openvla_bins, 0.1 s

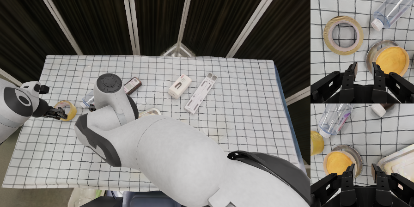R -223 52 763, -29 34 90, 95 19 24, 33. L -430 59 769, 23 35 91, 97 -8 -21, 30. Camera 863, 1 -37 -93

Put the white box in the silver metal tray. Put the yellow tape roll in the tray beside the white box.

135 125 130 127 130 129 102 123 124 129 128 125 129 94
